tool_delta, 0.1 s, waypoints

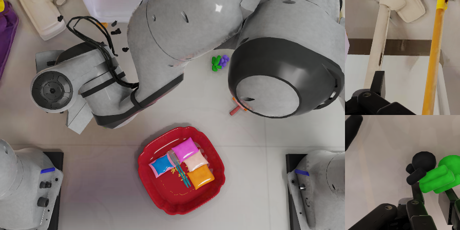R -319 845 252, -31 91 28, -59 5 -81, 23. L -447 444 367, 1 86 51, -100 2 -1, 89. Camera 860, -1 98 21, 100 1 0

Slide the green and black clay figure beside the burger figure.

R524496485499501502499
